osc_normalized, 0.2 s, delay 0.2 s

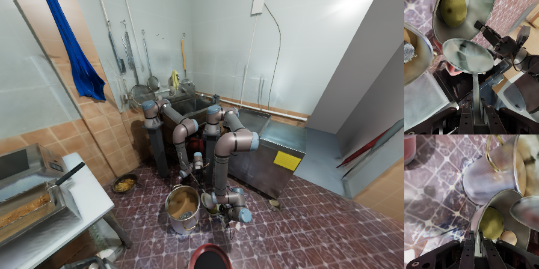R -491 -449 -457, 37 43 -83, 53 63 57, 10. L -427 -272 -264, -94 -26 -22, 7 -78 62, 17. Camera -993 -372 600, 83 14 -54, 17 -99 1

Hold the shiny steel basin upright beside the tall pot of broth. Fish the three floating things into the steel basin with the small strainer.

[0.000, 0.000, 0.000, 0.000, 0.000, 0.000, 1.00, 0.020, 0.173, 0.041, -0.156, -0.206, -0.127, 0.99]
